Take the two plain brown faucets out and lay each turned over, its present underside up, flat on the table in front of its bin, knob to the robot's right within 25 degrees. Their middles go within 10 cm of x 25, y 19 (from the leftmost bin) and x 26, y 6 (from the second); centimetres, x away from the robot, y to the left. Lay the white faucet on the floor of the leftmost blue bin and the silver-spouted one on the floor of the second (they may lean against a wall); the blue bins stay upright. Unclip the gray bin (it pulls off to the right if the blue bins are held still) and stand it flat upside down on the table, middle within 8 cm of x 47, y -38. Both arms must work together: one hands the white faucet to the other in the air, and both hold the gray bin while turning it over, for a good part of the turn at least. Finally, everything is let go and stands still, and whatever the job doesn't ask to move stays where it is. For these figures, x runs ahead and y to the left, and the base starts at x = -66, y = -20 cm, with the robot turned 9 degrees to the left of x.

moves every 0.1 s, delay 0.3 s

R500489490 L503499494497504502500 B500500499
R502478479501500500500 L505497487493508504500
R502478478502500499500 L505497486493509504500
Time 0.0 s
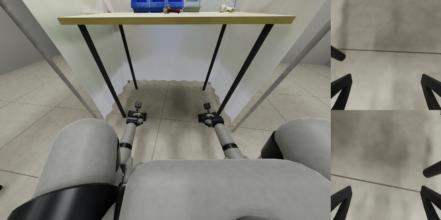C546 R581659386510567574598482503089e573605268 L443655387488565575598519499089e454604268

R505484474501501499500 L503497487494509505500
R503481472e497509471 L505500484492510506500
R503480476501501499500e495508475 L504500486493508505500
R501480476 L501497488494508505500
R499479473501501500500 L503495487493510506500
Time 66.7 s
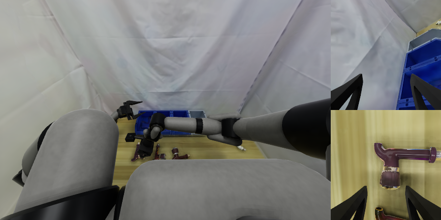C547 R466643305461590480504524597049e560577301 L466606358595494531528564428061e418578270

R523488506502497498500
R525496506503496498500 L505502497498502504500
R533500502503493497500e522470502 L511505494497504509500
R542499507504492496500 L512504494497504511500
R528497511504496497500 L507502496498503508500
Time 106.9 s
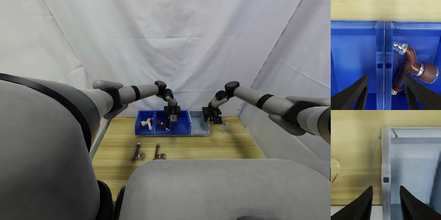C546 R571638352500599489400500500035e598554292 L510635351499599485400499499046e455549305

R500506498 L499509500
R499508497 L500507501
R499507498 L500507501
R499506498 L500508500
R499505498 L500507500
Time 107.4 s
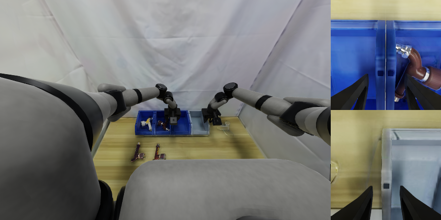C546 R571640352501599489400501499035e598555292 L510639351499599485400499499046e457552305

R500504498 L500504500
R500502498e499496501
Re499495501
R501501498
R501498502
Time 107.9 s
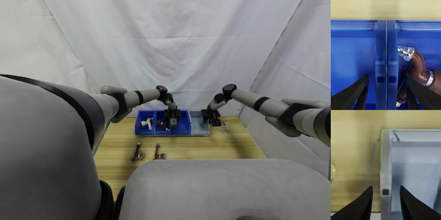C546 R571642352500599489400500500035e597557292 L511642351499599485400499499046e458553305

hold
hold
hold
R499499500500500500465 L500499501500500500460
R500500499500500500465 L500499501500500500460
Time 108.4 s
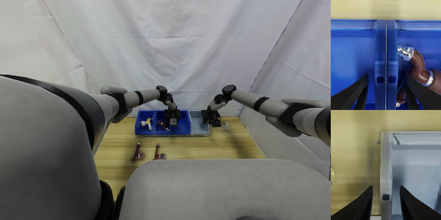C546 R571643351500599489400500500035e597556292 L510642351499599485400499499046e458553305

R500500499500500500480 L500499500500501500469
R500500499500500500490 L499499500500501500479
R500500499500500500490 L499499500500500500479
R500500499500500500490 L500499500500500500479
hold
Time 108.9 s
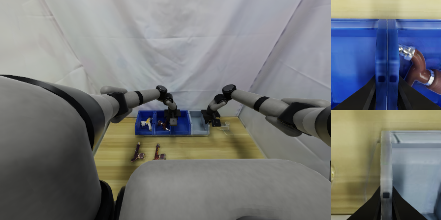C546 R571643351500599489400500500011e597556292 L510642351500599486400500499022e458554305

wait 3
R508499501 L499499500
R516499501 L498499500
R519498500 L498499500
R516499499
R518499499
R520499499 L498500500
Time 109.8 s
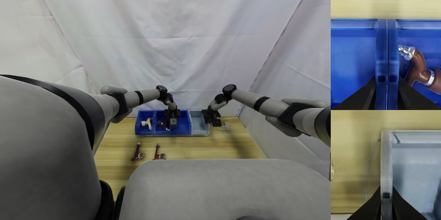C546 R572643352498599490400498499011e597556292 L511642352500599486400500499022e458554305

R522499500 L498500500
R523500499499501497490e502492500 L498500500
R524500498499501496490e502490500 L497499500
R521499498499501497490 L498500500
R511498499
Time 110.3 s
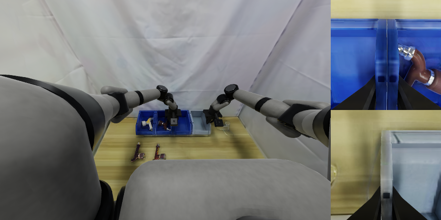C546 R574643352496599490400496498011e598557292 L512642351501599486400501500022e458554305

R506499499
R504499498
R502499497
R502499497
R503499498
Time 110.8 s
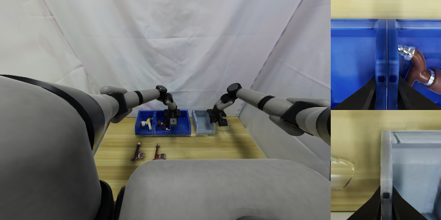C546 R581643353500600490400500500011e598555292 L511642352501599486400501499022e458554305

R503499498
R502499498
R502499499
hold
hold
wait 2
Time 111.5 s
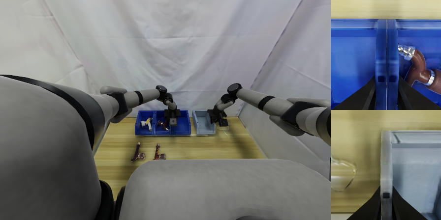C546 R581643352500599490400500500011e598555292 L511642351501599486400500500022e458554305

L500499500500500500540
L500499500500500500540
L500499500500500500540
L500499500500500500529
L500499500500500500515
L500499500500500500506
hold
